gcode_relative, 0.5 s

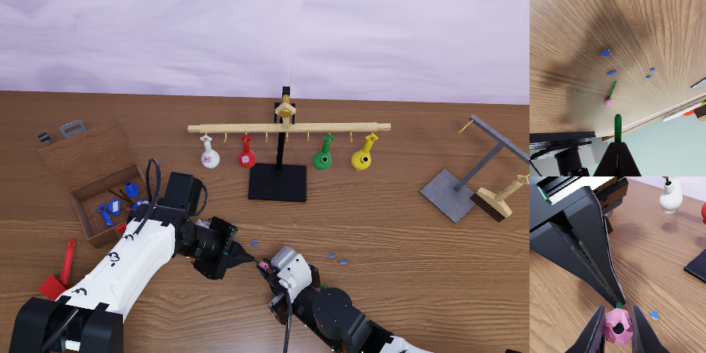R 258 47 141, 66 69 -30, 72 -70 -1, 16. L 284 81 115, -1 -73 -68, 86 -36 37, 3. Camera 66 59 849, 47 -1 -88, 1 -100 2

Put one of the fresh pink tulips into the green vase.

T1 G91 G1 X0.2 Y-0.9 Z-0.4 A0.0 B0.0 C0.0 S0.0
T2 G91 G1 X-0.9 Y0.1 Z-0.1 A0.0 B0.5 C-0.4 S25.7
